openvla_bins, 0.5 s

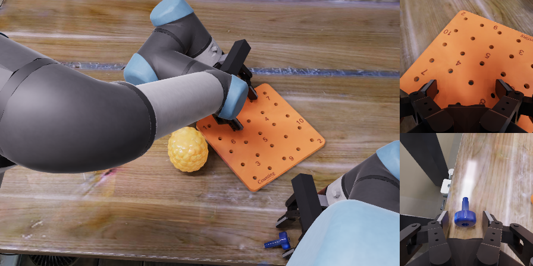R 164 198 889, -46 53 71, -13 -83 54, 51. L 102 -47 1051, 56 64 52, -41 76 -50, 85. Camera 881, 0 -55 -84

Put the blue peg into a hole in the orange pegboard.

128 128 128 127 128 128 64 128 130 130 128 128 128 255
